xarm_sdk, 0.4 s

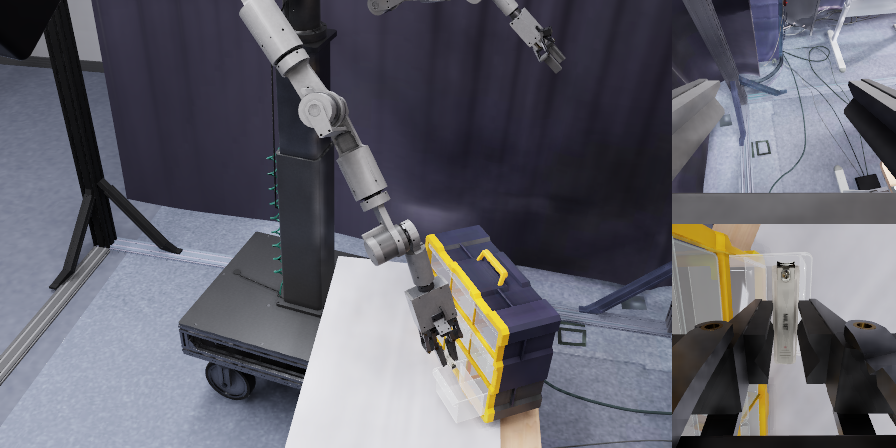R 632 -532 198, 30 6 -95, -72 -64 -26, 15. L 698 468 535, 75 -1 -66, 1 -100 2, 74. Base. Camera 838 -1733 1381, -31 77 -56, 93 37 0
right.set_servo_cartesian([631.5, -531.8, 198.1, -164.6, -8.8, -50.5])
right.set_gripper_position(172)
left.set_servo_cartesian([698.4, 468.1, 534.7, 178.6, -48.6, 1.3])
left.set_gripper_position(850)
base.move(0.0, 0.0, 0.0)

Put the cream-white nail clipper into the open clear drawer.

right.set_servo_cartesian([641.0, -523.6, 180.6, -163.9, -8.4, -51.9])
right.set_gripper_position(0)
left.set_servo_cartesian([695.2, 471.3, 526.6, 178.8, -48.1, 1.5])
base.move(-0.2, 0.0, 0.0)
